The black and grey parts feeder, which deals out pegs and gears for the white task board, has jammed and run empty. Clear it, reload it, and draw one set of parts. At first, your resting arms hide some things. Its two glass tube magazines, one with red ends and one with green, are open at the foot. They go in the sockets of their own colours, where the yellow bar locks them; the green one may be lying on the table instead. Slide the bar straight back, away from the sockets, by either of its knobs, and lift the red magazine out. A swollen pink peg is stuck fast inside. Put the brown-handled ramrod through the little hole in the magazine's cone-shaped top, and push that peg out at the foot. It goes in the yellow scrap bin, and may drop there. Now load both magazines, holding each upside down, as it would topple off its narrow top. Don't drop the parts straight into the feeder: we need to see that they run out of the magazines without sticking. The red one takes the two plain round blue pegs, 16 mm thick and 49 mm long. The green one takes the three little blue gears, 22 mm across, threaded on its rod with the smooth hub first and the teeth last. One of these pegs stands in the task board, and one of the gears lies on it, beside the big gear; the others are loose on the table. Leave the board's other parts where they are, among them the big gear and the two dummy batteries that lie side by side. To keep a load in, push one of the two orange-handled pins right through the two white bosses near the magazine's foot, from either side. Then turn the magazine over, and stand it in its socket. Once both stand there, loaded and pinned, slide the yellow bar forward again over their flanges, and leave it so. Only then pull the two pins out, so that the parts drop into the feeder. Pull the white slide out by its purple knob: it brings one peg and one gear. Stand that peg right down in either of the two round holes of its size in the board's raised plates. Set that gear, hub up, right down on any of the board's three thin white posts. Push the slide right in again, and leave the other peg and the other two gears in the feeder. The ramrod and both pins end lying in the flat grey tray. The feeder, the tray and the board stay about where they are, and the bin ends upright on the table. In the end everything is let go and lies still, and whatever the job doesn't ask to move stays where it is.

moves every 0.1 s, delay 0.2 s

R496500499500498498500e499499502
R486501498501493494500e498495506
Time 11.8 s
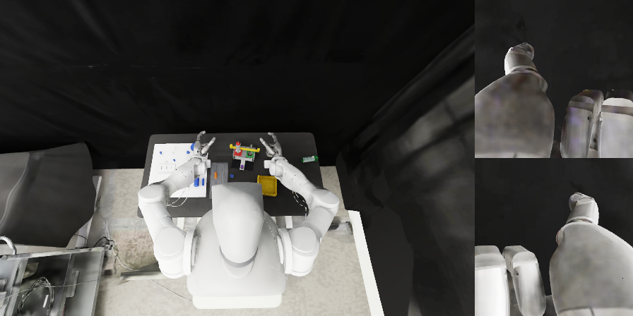C567 R537766397424496565449442436094e593723289 L455767399574506567439546564095e402716294

R473502495503487487500e496490511
R465504492504481481500e494485516
R465508489504478476500e493479518
R472513487505477471500e493475519
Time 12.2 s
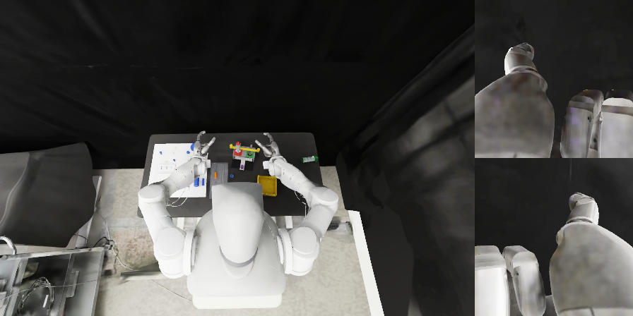C567 R528768395415506553451451427094e592720292 L455767399574506567439546564095e402716294

R483517488506476468500e492472519
R497519490505477466500e492470517
R511518494505481466500e494470514
R522516498506484467500e494471512
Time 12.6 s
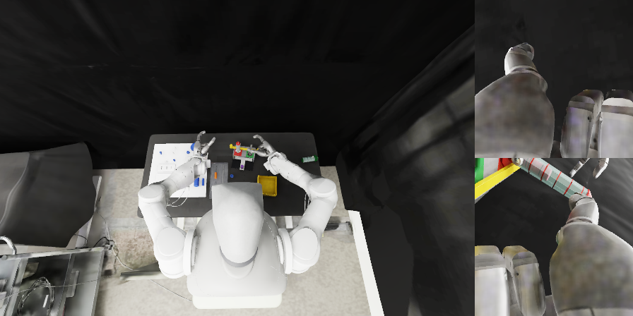C567 R519776388413544523464476410094e589710300 L455767399574506567439546564095e402716294

R527511501505487471500e495475509
R525506504504491478500e496480506
R516502504502495488500e497489503
R506500502501498495500e499495501
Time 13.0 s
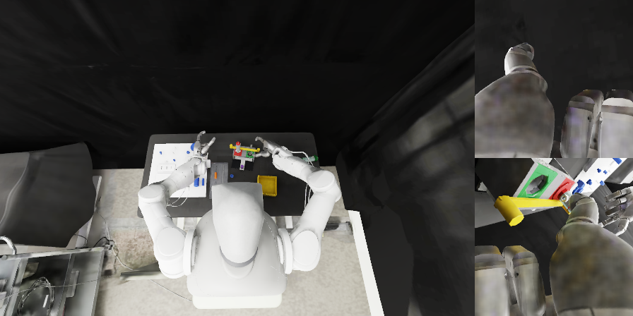C567 R528783387438578510480496402094e587699304 L455767399574506567439546564095e402716294

hold
hold
hold
hold
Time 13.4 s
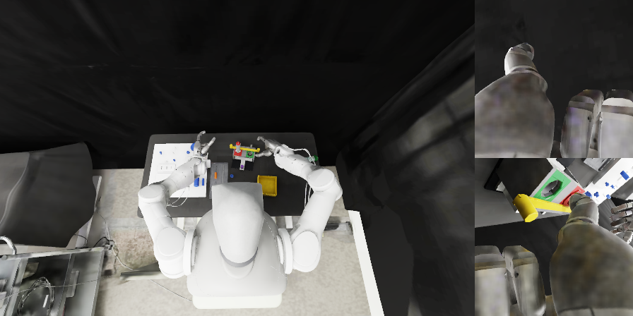C567 R531783388444582509482499402094e587697305 L455767399574506567439546564095e402716294

R499505500500500500460
R498511500500500500460
R498514499500500500465
R498509500500500500483
R499505500500500500495
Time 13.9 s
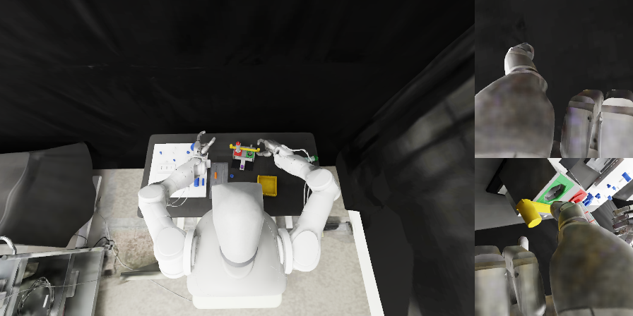C567 R530786388444582509482499402047e585698306 L455767399574506567439546564095e402716294

R500505500
R500504499
hold
R499500500500500500466
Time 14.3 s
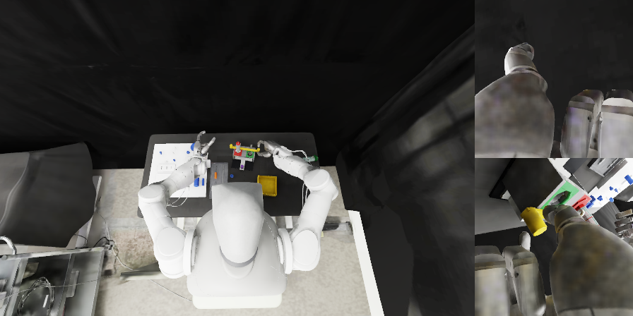C567 R530788388444583510482499402033e584700306 L455767399574506567439546564095e402716294

R500500500500500500466
R500500500500500500486
R500500500500500501486
R500500500500500501486
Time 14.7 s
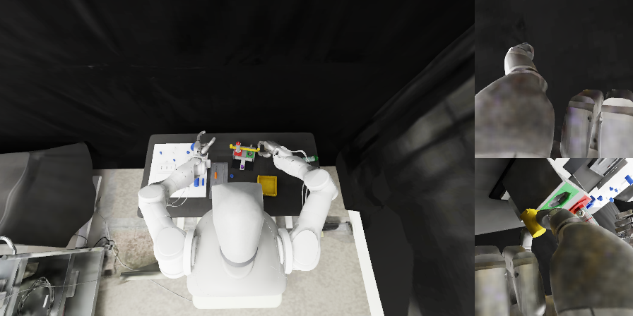C567 R530788388444583510482500402016e584701306 L455767399574506567439546564095e402716294

R500500504
R501500507
R500500505
R500500505
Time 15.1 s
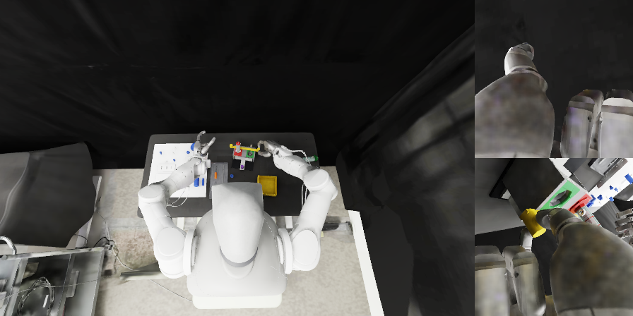C567 R530788389444582510482499402016e584701306 L455767399574506567439546564095e402716294

R501500506
R501500506
R500500503
hold
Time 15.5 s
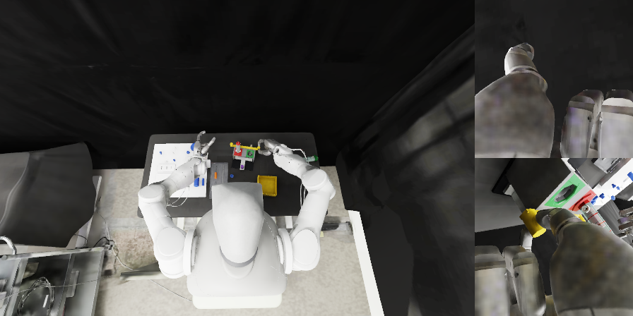C567 R531788391444582510482499402016e582702307 L455767399574506567439546564095e402716294

R500500500500500500520
R500500500500500500520
R500500500500500500515
hold
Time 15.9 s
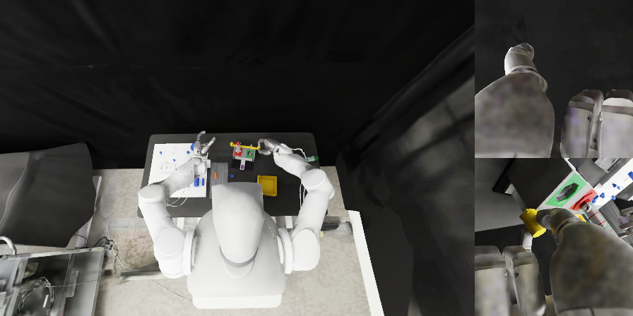C567 R531788392444582509482499402023e582702307 L455767399574506567439546564095e402716294

hold
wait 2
R500494500
R500488500
R502486501
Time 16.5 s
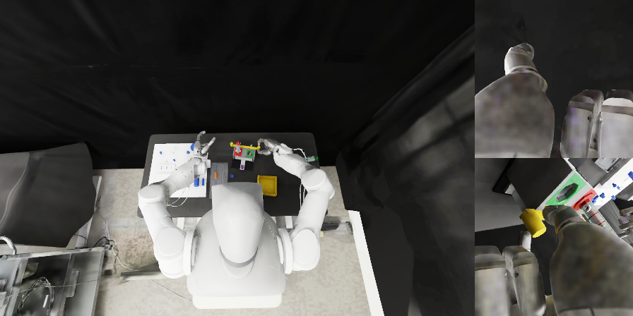C567 R530788392444582509483499402031e582702307 L455767399574506567439546564095e402716294

R501486501
R501492501
R501497501
hold
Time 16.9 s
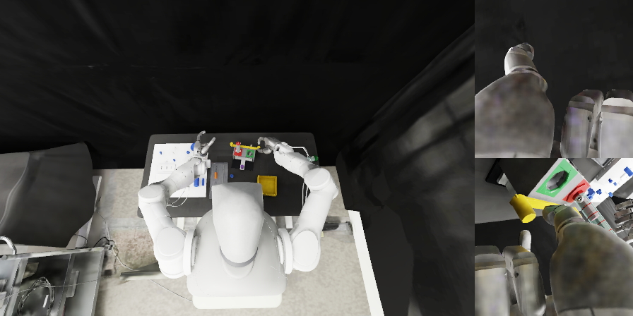C567 R530783392444582509482499402031e584699306 L455767399574506567439546564095e402716294

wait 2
R475498492501499511500e500510499
R434490479505497531500e498531495
R434487476505498533500e497535493
R471495486502499516500e499518496
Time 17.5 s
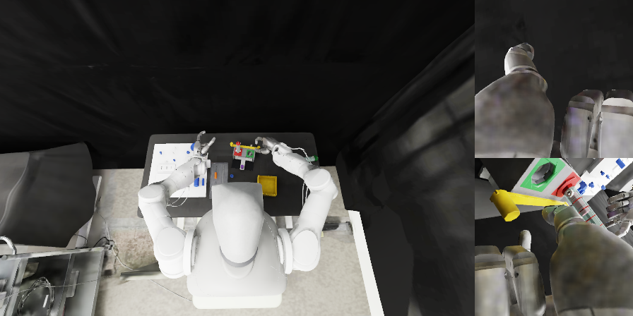C567 R522780390432573511484500401031e584701306 L455767399574506567439546564095e402716294

R496500497
hold
hold
hold
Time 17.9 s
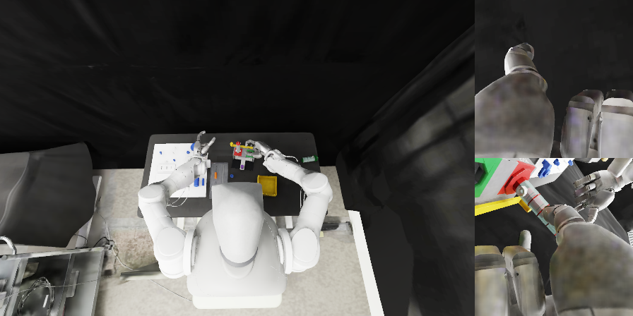C567 R510778385418556512486500401031e583708305 L455767399574506567439546564095e402716294

R494500501
R488500502
R490500502
R490500502
R487501502
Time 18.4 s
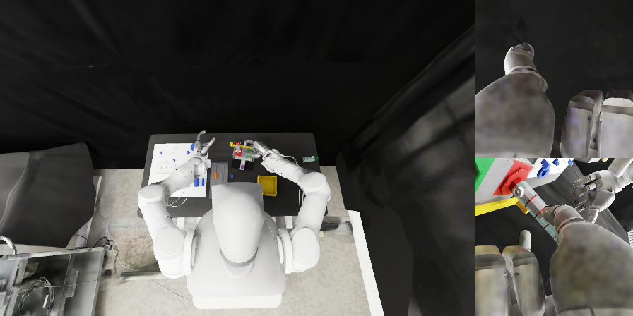C567 R507778385418556512486500401031e581709305 L455767399574506567439546564095e402716294

R490500501
R490500501
R488500502
R485500502
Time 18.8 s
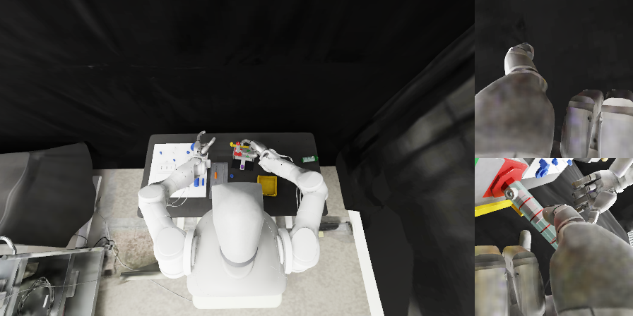C567 R503778386418556512486500401031e579710306 L455767399574506567439546564095e402716294

R491500502
R496500501
R497500501
R497500500
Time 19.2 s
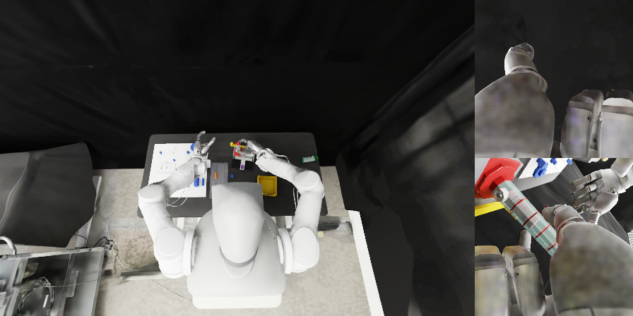C567 R498778387418556512486500401031e576710308 L455767399574506567439546564095e402716294

hold
R500500500500501499467
R500500500500501499467
R500500500500500500481
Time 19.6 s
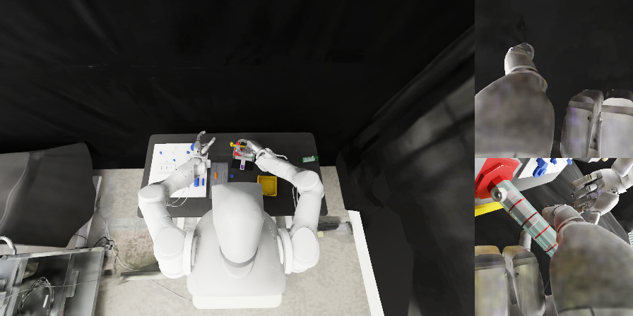C567 R497778387418556512486500401026e575710308 L455767399574506567439546564095e402716294

R500500500500500500481
R500500500500500500481
R500494500
R500488500
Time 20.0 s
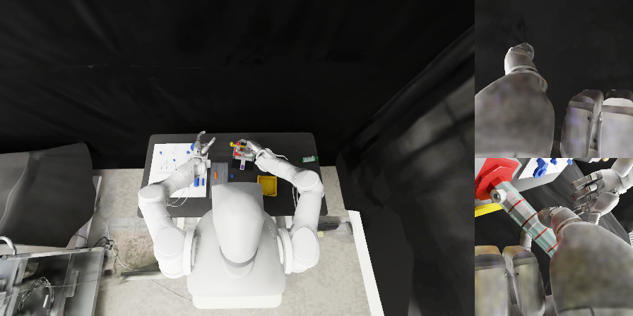C567 R497778387418556512485500401021e575710308 L455767399574506567439546564095e402716294

R501490501
R501491500
R500488498
R500491499
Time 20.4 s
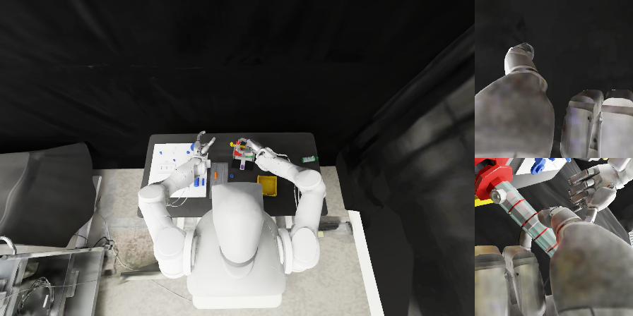C567 R497775387418556512485500401021e577708308 L455767399574506567439546564095e402716294

R501492496
R500491491
R501490493
R501491492
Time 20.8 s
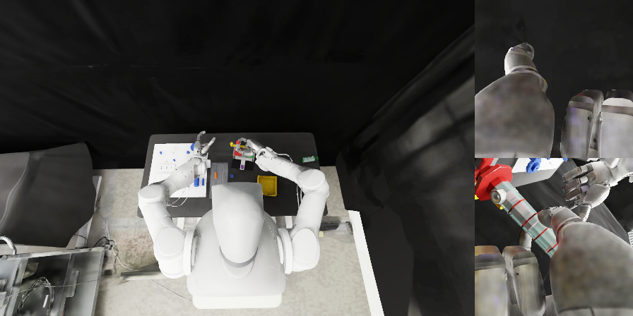C567 R497771385418556512486499401021e580705307 L455767399574506567439546564095e402716294

R501490491
R501491492
R501495496
hold
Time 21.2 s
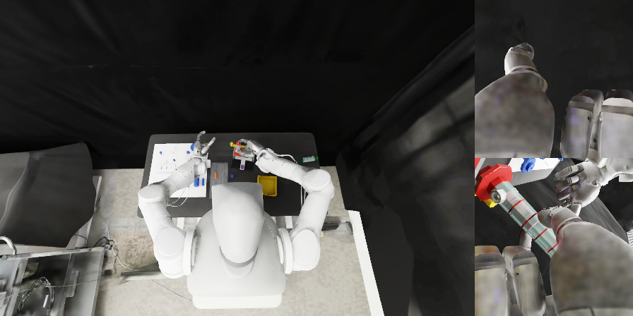C567 R497767381418556512485499401021e583702306 L455767399574506567439546564095e402716294

hold
hold
R501502497499500501490e502502498
R506508490498501503490e509509493
R512516479496502505490e518518484
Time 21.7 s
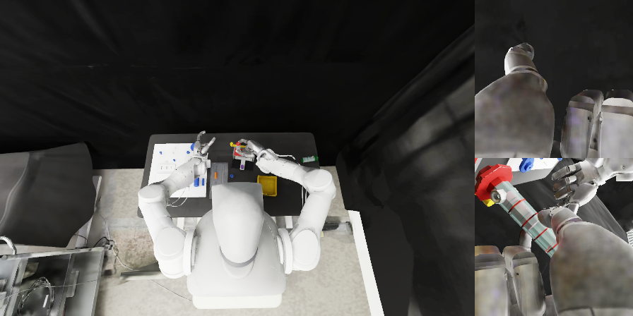C567 R498766381418556512485499401021e585702305 L455767399574506567439546564095e402716294

R520522470495502506490e526525475
R529523465494503506490e532527466
R537522461495505506490e535525457
R544520459497506504490e536519451
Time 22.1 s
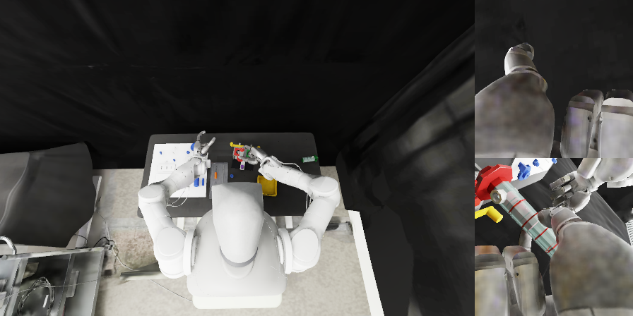C567 R504772371414550511483493402021e593709297 L455767399574506567439546564095e402716294

R549516457498506502490e535511446
R552511457499505499490e533501445
R551506458501504496490e529492447
R547502461502502494490e523485453
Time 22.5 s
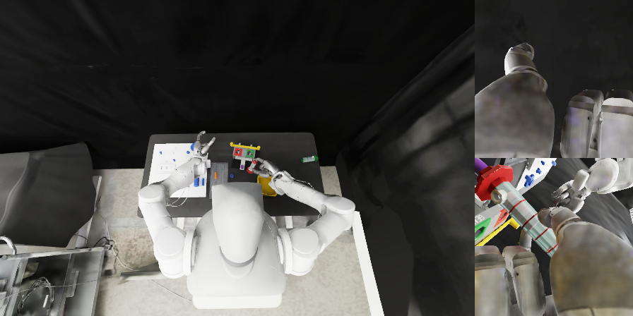C567 R522778354413546516476489403021e607715277 L455767399574506567439546564095e402716294

R540499465502501493490e518480461
R532498471501500493490e513479470
R523498479501499494490e509483479
R512499486501499496490e505489489
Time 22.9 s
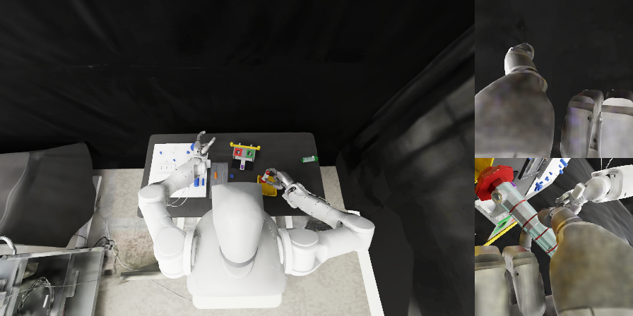C567 R540778338418553520473494404021e616710259 L455767399574506567439546564095e402716294

R504500494e502495496
hold
hold
hold
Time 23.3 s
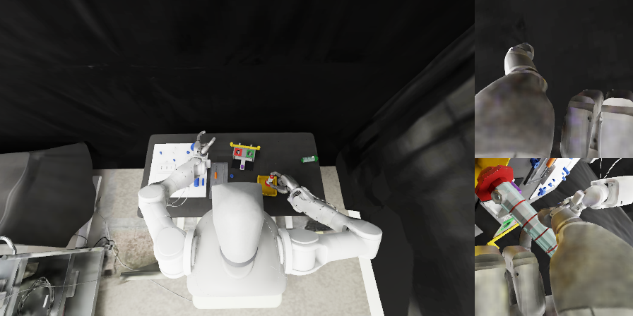C567 R544778334420557520474496404021e618705254 L455767399574506567439546564095e402716294

hold
L501500500e500500500
L505499498501502502500e501499501
L511498497503505505500e501498502
L516498495504508507500e502498503
L522498493505510509500e502497504
L526498491506511511500e503496505
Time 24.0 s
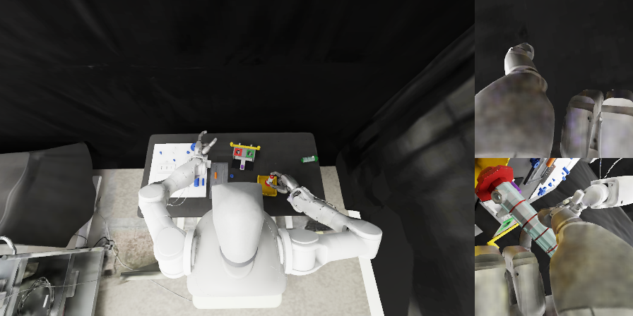C567 R544778334420557520474497404021e618705254 L458767398577508563440542568095e402716295

L529498488507513512500e503496505
L531499485508515513500e503495505
L533501481509517515500e504494506
L535502478510518516500e504493507
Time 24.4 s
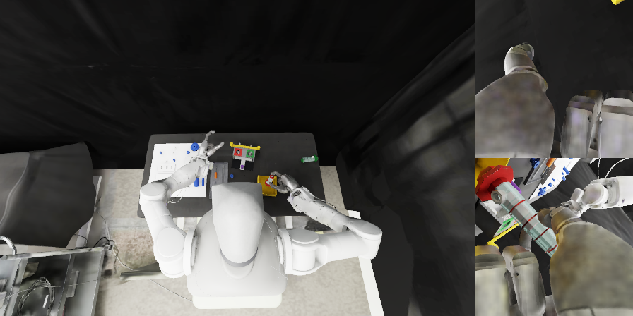C567 R544778334420557520474497404021e618705254 L469766393586517549448524582095e403714297

L534504476511519516500e505493507
L533507472511521517500e505492507
L531510468512522518500e505492507
L528513466513522519500e506491508
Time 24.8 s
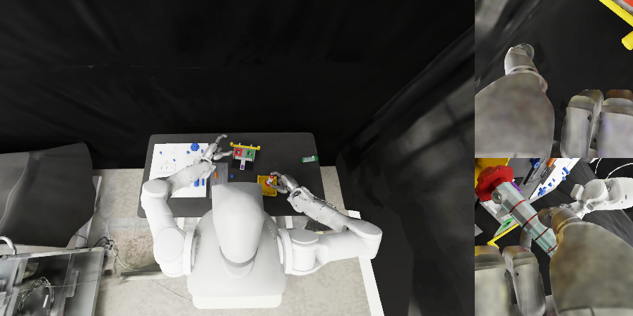C567 R544778334420557520474497404021e618705254 L484768383590533527471500596095e405711299

L524515464513523519500e506490508
L519517463513524518500e506490507
L514520462514524518500e506491507
L509521462514525518500e506490507
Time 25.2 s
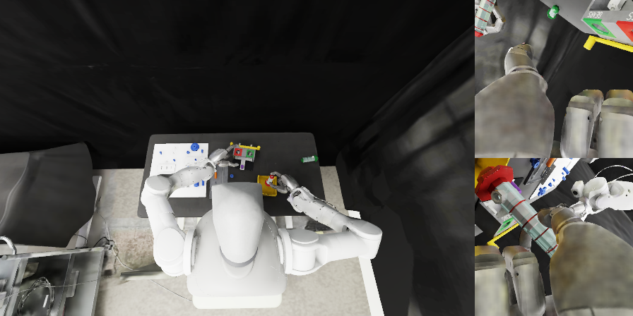C567 R544778334420557520474497404021e618705254 L495775368583555505509478597095e408707303

L502523464513525518500e506490507
L497524465513525517500e506489507
L492523467512524517500e506489506
L487523469512524516500e505489506
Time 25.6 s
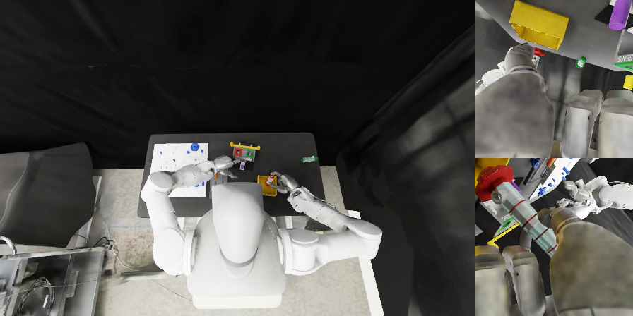C567 R544778334420557520474497404021e618705254 L497785351564576490551467579095e410703305

L482522474511523515500e505490505
L480520476510522514500e505490505
L477519479510521513500e505490504
L476517483509519512500e504491504
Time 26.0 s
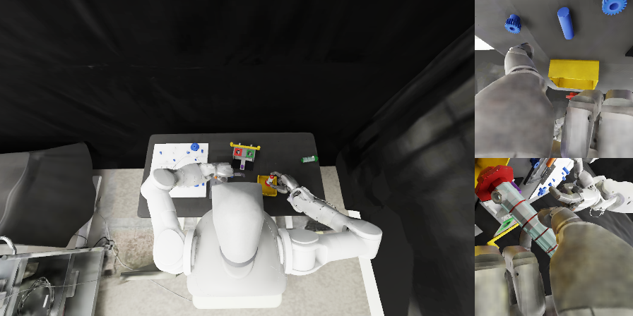C567 R544778334420557520474497404021e618705254 L490795338539591487582472550095e412699308

L476515487508518512500e504492503
L477512490507516510500e504493503
L479510491506514508500e503493503
L482508494505512507500e503494502
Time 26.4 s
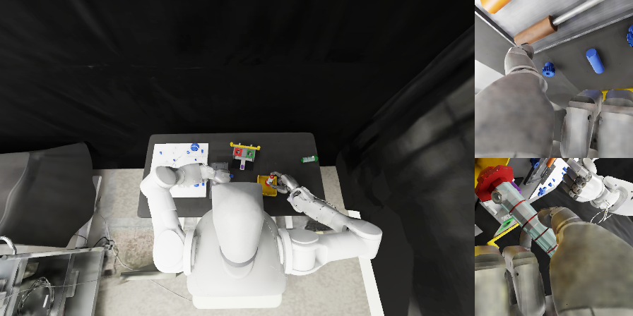C567 R544778334420557520474497404021e618705254 L480802331518598491597484521095e414695309

L485506496504509506500e502496502
L489504497502507504500e501497501
L494502499501504502500e501498501
L498500500e501499500
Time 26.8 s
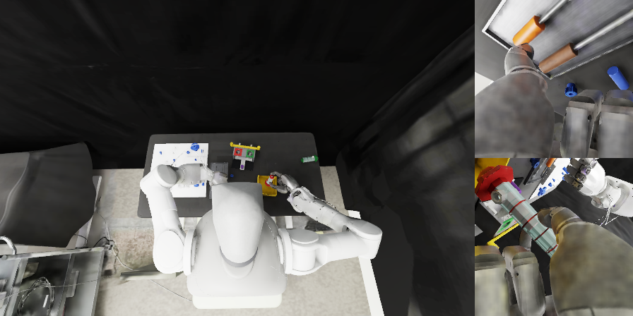C567 R544778334420557520474497404021e618705254 L472806328507600495600493504095e415693310

hold
hold
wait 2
L500506500501500500460
L500511500501500500460
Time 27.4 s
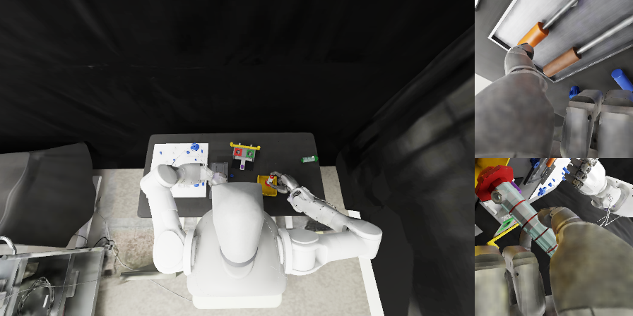C567 R544778334420557520474497404021e618705254 L471806328506600496600494501095e416693310

L501512499500500500460
L501510499500500500468
L501507499500500500483
L501506499
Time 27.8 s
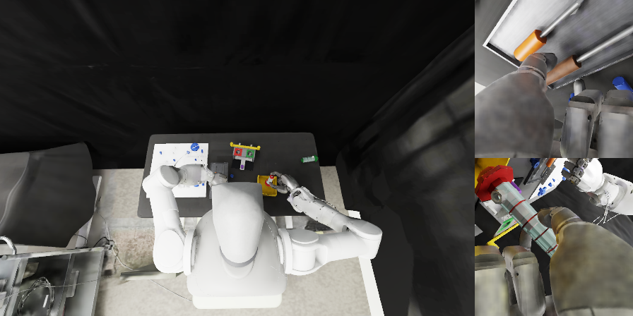C567 R544778334420557520474497404021e618705254 L471810328506600497600494501031e417696310

L500504500e506501502
L500501500e505499502
L501499500500500500480
L500500500500500500480
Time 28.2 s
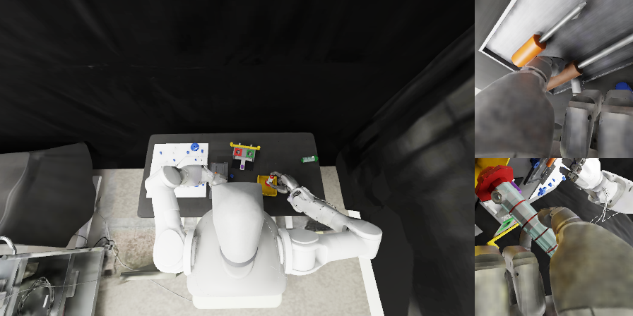C567 R544778334420557520474497404021e618705254 L471812328506600496600494501019e418697311

L500500500500500500487
L500500500500500500487
L500500500500500500487
L500494500
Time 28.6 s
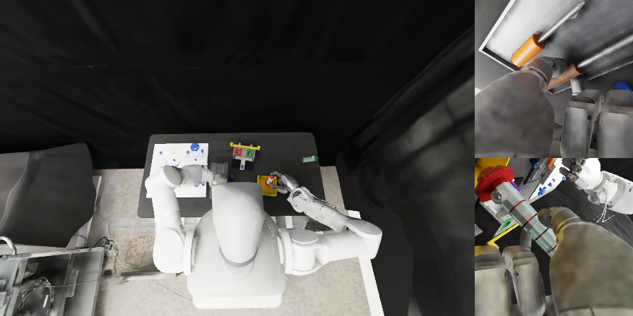C567 R544778334420557520474497404021e618705254 L471812328506600497600494501015e418696311

L500488500
L500486501
L500486501
L499486501
L499488501
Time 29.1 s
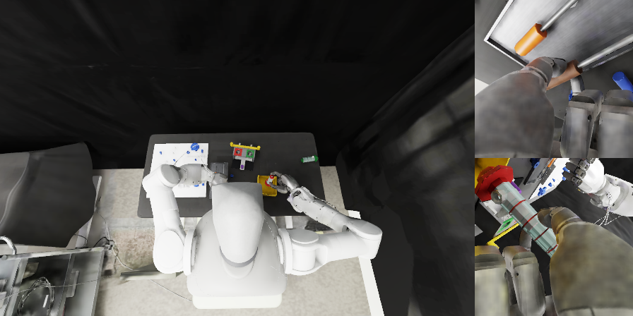C567 R544778334420557520474497404021e618705254 L472807328506600497600494501015e417693311

L499494500
hold
hold
hold
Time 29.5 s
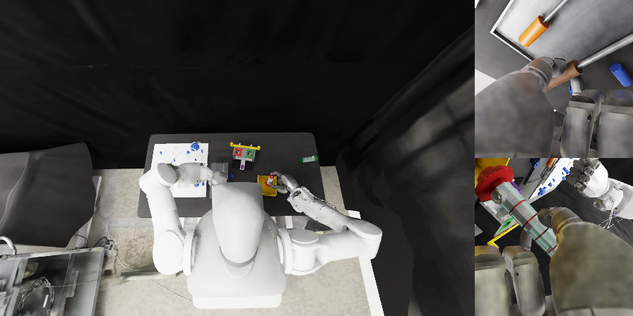C567 R544778334420557520474497404021e618705254 L472803328506600496600494501015e416690311

hold
L507498499499499498490e500501500
L529492495497495492490e500505500
L556482489493489484490e500511499
L576469487489484478490e499516498
L587454487485480473490e499520496
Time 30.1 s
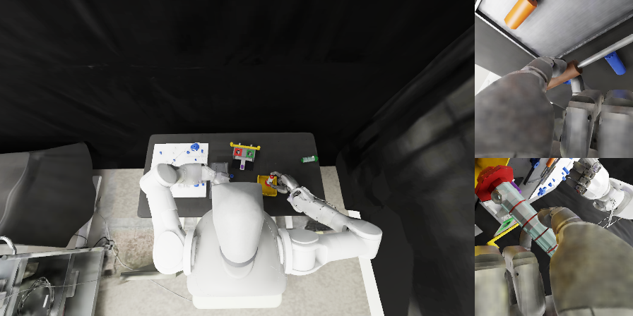C567 R544778334420557520474497404021e618705254 L481800327515599494599485508015e416692310

L590439491481477470490e499523495
L584427497477475469490e499524494
L572417505474475469490e499525492
L556412513472476470490e498526491
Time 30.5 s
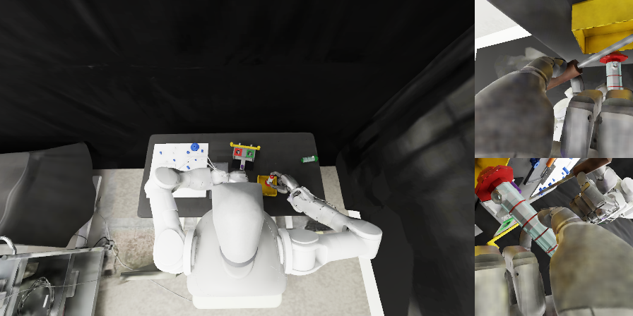C567 R544778334420557520474497404021e618705254 L518777323557580482577454545015e415700309

L539413519470478471490e498525490
L522421522470481474490e498523489
L510429523471484476490e498521489
L501443521475488480490e498518490
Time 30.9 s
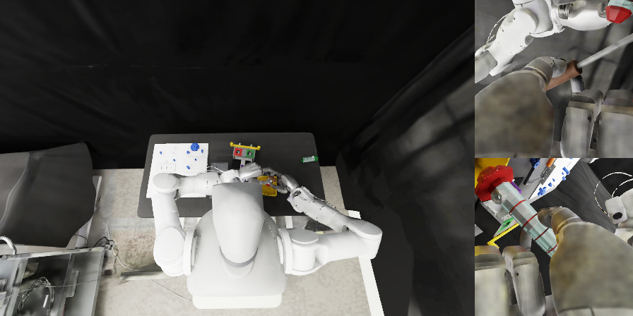C567 R544778334420557520474497404021e618705254 L540740329591538483533459585015e415710305

L496454518479491484490e498515491
L494468513484494488490e498511493
L495483508491497493490e499506496
L498494503497499498490e499502498
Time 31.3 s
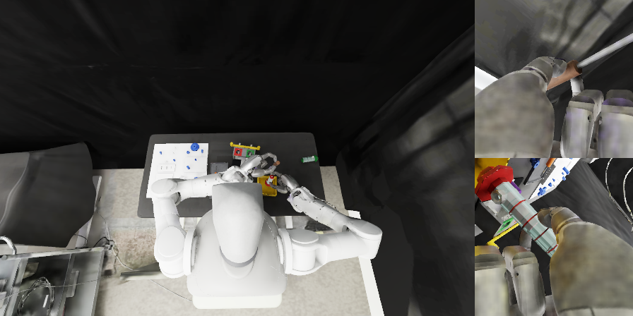C567 R544778334420557520474497404021e618705254 L541716337599506492509486599015e414717301

hold
hold
hold
hold
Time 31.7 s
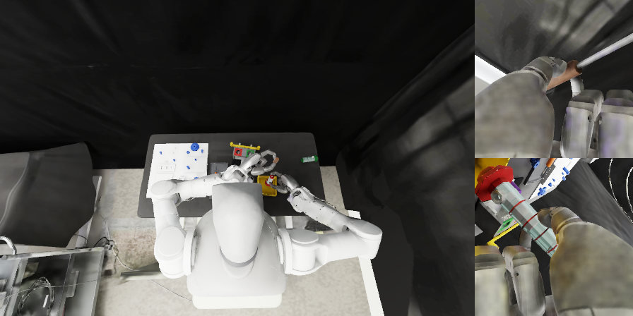C567 R544778334420557520474497404021e618705254 L540713339600502493507491599015e414720300

L505501496496501499490e504510495
L512503491489503498490e512528486
L513504490488503498490e513530483
L506503495493501499490e507516491
L501501498
hold
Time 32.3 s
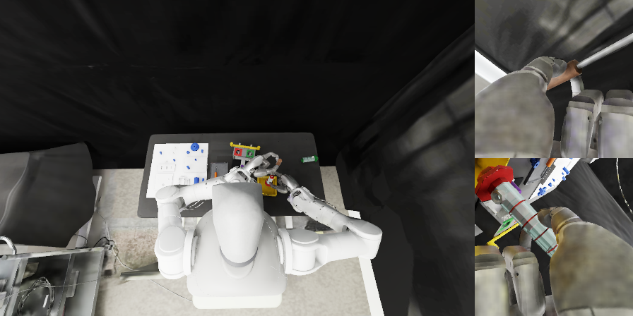C567 R544778334420557520474497404021e618705254 L544714336600499490510503599015e417727296

hold
hold
L500502500
L500504499
L500505499
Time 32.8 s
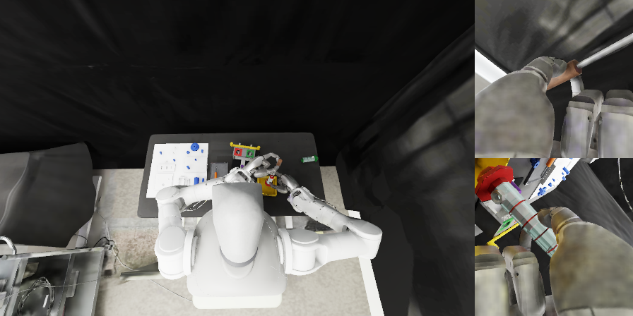C567 R544778334420557520474497404021e618705254 L544714336600499490510504599015e418728295

L500504499
L500503499
L500503499501500501490
L500502499
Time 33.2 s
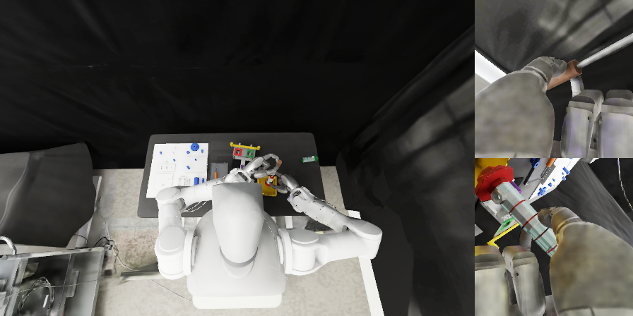C567 R544778334420557520474497404021e618705254 L544716335600499490510504599015e418729294

L499502500
L500503500
L500503500
L500503499
